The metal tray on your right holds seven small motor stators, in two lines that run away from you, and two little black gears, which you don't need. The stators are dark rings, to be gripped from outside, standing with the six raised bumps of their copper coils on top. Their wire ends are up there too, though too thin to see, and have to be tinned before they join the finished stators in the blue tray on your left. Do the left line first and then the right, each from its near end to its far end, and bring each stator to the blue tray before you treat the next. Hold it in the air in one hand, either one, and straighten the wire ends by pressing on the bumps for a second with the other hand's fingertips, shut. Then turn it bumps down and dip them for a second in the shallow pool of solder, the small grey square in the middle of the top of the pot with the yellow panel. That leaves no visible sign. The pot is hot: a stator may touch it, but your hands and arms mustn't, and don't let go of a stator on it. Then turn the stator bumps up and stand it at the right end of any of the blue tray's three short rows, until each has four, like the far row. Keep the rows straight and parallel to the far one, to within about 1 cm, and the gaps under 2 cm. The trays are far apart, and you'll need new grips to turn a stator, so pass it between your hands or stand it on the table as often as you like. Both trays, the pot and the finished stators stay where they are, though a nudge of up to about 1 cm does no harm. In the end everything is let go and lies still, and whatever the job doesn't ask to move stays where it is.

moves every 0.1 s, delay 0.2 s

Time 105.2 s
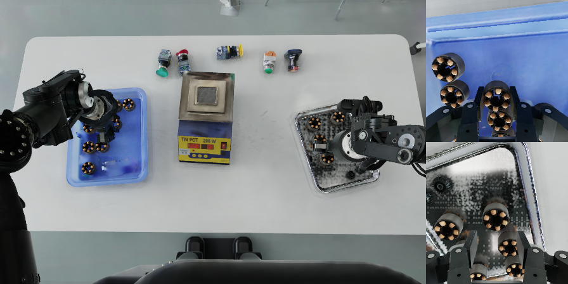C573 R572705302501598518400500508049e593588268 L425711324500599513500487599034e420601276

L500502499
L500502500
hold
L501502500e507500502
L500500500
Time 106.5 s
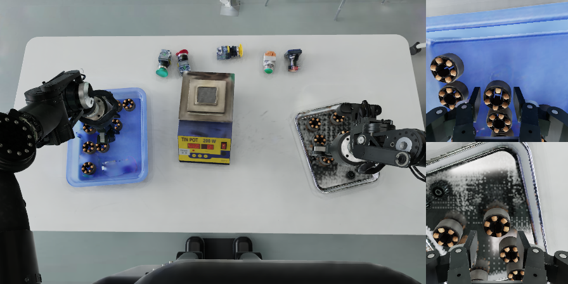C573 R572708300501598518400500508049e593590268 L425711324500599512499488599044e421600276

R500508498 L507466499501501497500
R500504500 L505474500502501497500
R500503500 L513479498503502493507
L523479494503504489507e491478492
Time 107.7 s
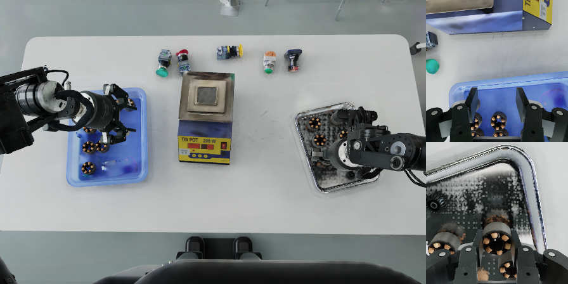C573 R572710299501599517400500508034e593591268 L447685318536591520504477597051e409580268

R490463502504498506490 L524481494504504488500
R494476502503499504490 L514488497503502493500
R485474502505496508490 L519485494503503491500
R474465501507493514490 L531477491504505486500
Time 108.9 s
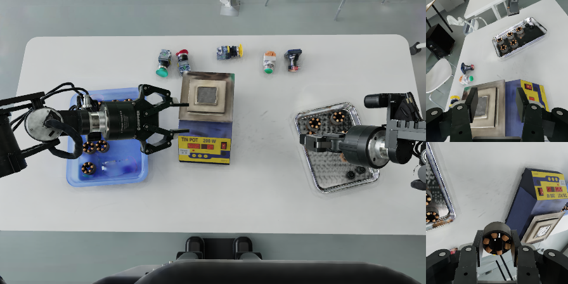C573 R546665300450579536413454480034e611573243 L485656308586547521501457590051e401582263

R471457501509493516490 L538474487504506483500e503520507
R470457500509493517490 L537474487504506484500e504523507
R471458501509493517490e505508495 L535472488504506484500
R471459500508493516490e504508499 L533470489504505484500
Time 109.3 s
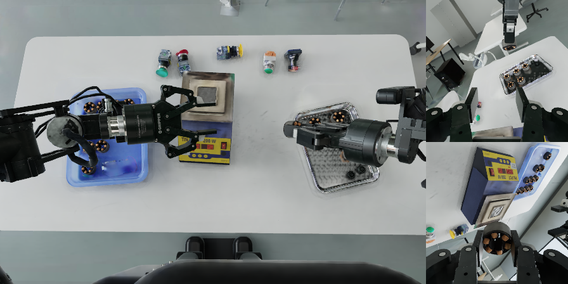C573 R533648300429560538429439465034e614574238 L500645304596523516497451587051e403588266

R472470499506495513490 L525476492504504488500
R471478499505496509490 L518483493502503492500
R474485496503497506490 L512488496501502495500e499512500
R477491496501498503490 L506494497e496511498
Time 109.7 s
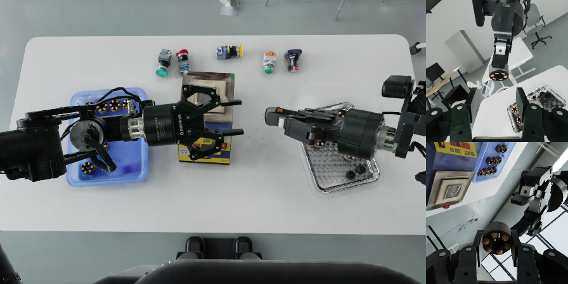C573 R521633301416540537446431452034e614576239 L511634300599503511492447585051e406594269

R478498496
R486499497
R495499498
L500500500501500501471
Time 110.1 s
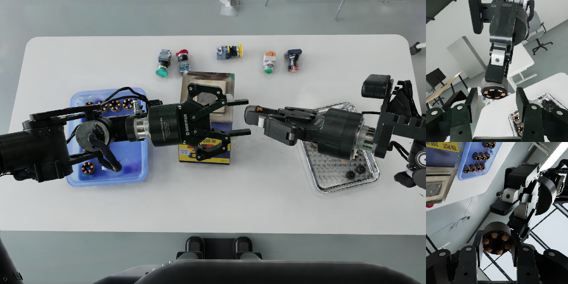C573 R513630300414536536450429450034e612576244 L514632299600500510492447585051e405597269

L500500500501500501471
L501499500500500500481
L501499499500500500490e498505498
R502497499499498499514 L501499499500500500490e497506498
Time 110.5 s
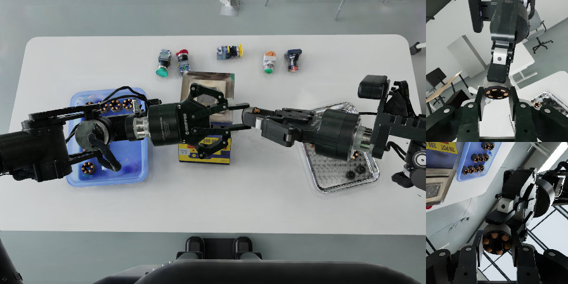C573 R512630299414536536450429450034e612576244 L513632299599500510492447584033e405597269

R505496498498496498513 L501500498500501499490
R510494498497495497510
R512494499496494495500
R508495501498496497500
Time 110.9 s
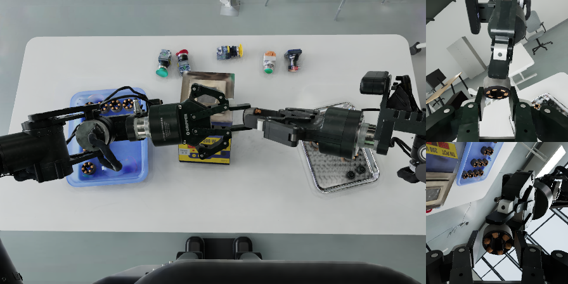C573 R514630298413539531450429450045e612575243 L514631299600500509492447584033e405598268

R507495501498497498500
R508497498497496497500
R506496500499497498500 Le495506496
R502498501500499499460 Le495507496
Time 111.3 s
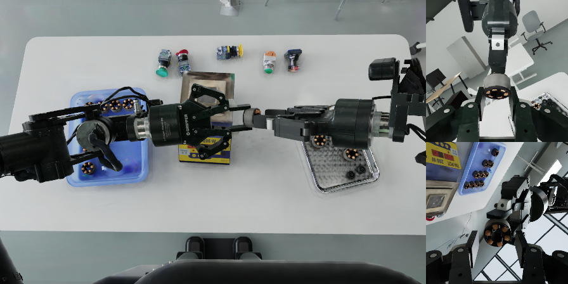C573 R517628297413544523450429450046e612573242 L514632299600500509492447584033e405599268

R500500501500500499460
R498501500500500500467
R497501500500500500487
R496502500
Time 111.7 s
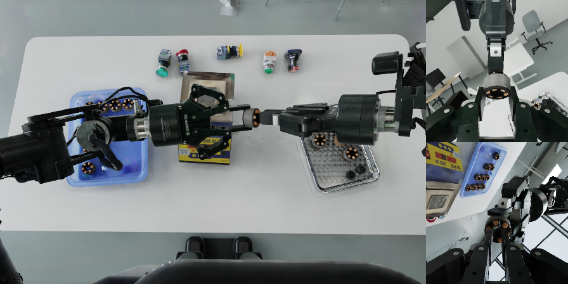C573 R518628298414546521450429450007e611573242 L514632299600500509492447584033e404600268

R496503500
R495503500
R494504500
R496502500 Le497504497
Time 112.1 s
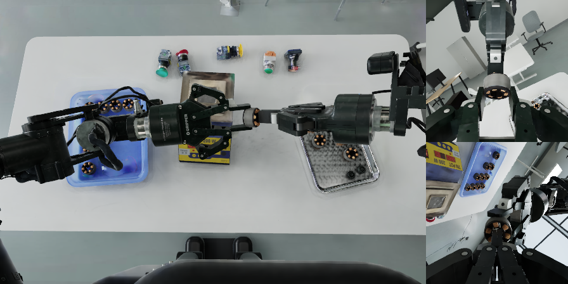C573 R516628298414546522450429450000e611573243 L514632299600500509492447584033e404600268

R497501498 L501498498e497504498
R498500498 L501497498
R498500498 L502497498
R498500498 L502497498
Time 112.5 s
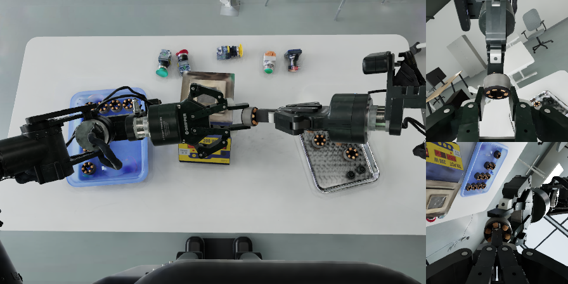C573 R516629299414546522450430450000e610573244 L513633300599501510492447584033e403601267

R498500498 L502497498
R498500498 L502497497
R499500498 L502497497
R499500498 L502497498
R499500498 L502497498
R499500498 L502497498
R499500498 L502497498
R499500498 L502497498
R499500498 L502497498
R499500498 L502497498
R499500498 L502497498
R499500498 L502497498
R499500498 L502497498
R499500498 L502497498
R502498497 L495502501503502502490
R505496496 L487507504505503504490
R509495497500500500540 L487510510509503508490
R510494497500500500540 L492511511512505511490
R512494497500500500540 L495509511514506511490
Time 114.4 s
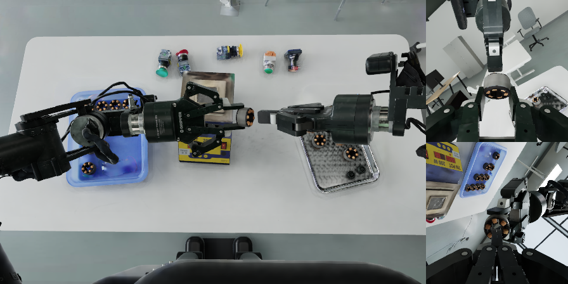C573 R517628298414546521450429450005e611573243 L510635301600505507497442581033e403601267

R514493497501500500521 L496509511514507512490e505497504
R516494498502500500509 L496510511514507512490e506498504
R516494498503499500500 L496508512514506511490
R510499500504498499500 L496509511514507512490
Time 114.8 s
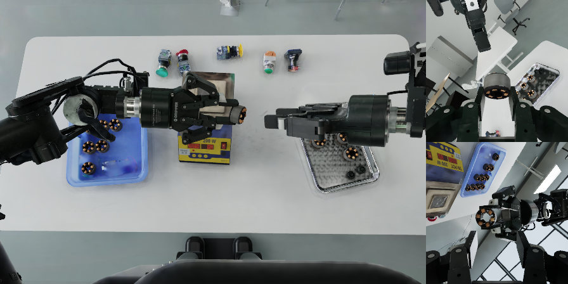C573 R521626296414546521450430449050e613573239 L508640305598521500515428568033e404598268

R504504501506498499500 L496508511514507512490
R499507501506498499500 L496509511514506512490
R496509501505497499500 L496509510514507512490
R494510501505497499500e500509507 L496509510514507512490
